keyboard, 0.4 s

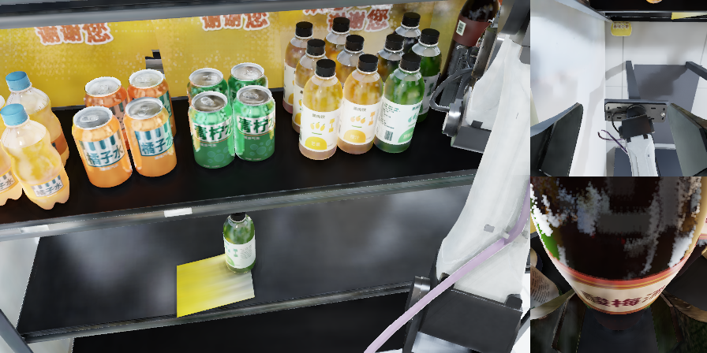R 356 418 636, 42 24 88, 90 0 -43, 62. L -359 175 300, -9 89 45, 98 0 18, 87. Camera 486, 0 69 73, 100 0 0

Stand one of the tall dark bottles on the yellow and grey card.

R> w1 x42
